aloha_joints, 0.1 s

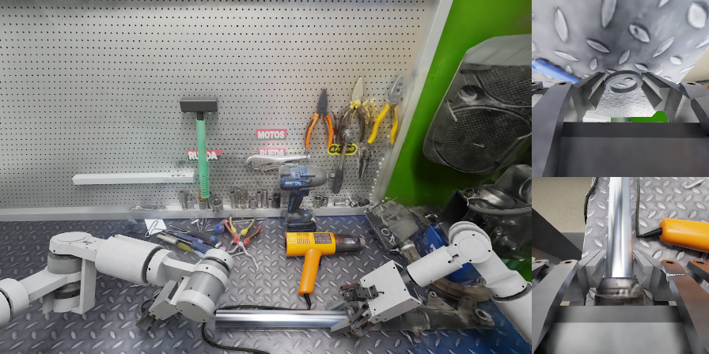R joints 115 -64 -95 -105 71 94 -44, 426 -175 33, 1 63 -78, 100 0 1, 37. L joints 27 87 -7 -94 -62 129 0, 457 301 26, 17 62 -76, -96 27 0, 50. Torso joints 0. Base. Camera 103 -1 681, 83 0 -56, 0 -100 0
[0.464, 1.525, -0.129, -1.639, -1.077, 2.254, -0.006, 0.67, 2.000, -1.119, -1.665, -1.838, 1.232, 1.641, -0.767, 0.50, 0.000, 0.000, 0.000, 0.000]

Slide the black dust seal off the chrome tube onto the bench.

[0.443, 1.518, -0.089, -1.639, -1.108, 2.217, -0.021, 0.49, 2.000, -1.119, -1.665, -1.838, 1.232, 1.641, -0.767, 0.27, 0.000, 0.000, 0.000, 0.000]
